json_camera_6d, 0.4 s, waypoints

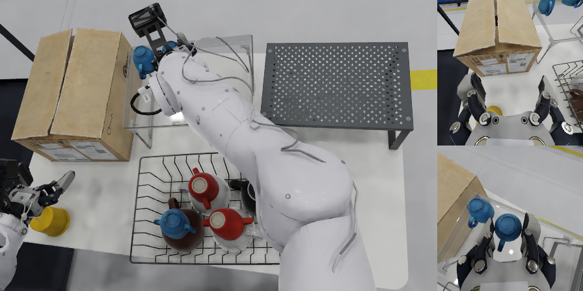R -110 -225 855, -21 -49 84, 91 -42 -2, 54. L -377 53 824, 22 -69 69, 97 8 -23, 106. Camera 887, -18 -37 -91
{"right": {"position": [-0.110, -0.225, 0.855], "rotation": [-0.364, -0.762, -0.536, 0.906, -0.422, -0.016], "gripper": 0.054}, "left": {"position": [-0.377, 0.053, 0.824], "rotation": [-0.099, -0.718, -0.688, 0.971, 0.082, -0.225], "gripper": 0.106}}

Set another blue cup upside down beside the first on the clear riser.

{"right": {"position": [-0.110, -0.228, 0.859], "rotation": [-0.363, -0.760, -0.540, 0.906, -0.422, -0.015], "gripper": 0.034}, "left": {"position": [-0.376, 0.054, 0.825], "rotation": [-0.101, -0.718, -0.689, 0.971, 0.081, -0.227], "gripper": 0.106}}
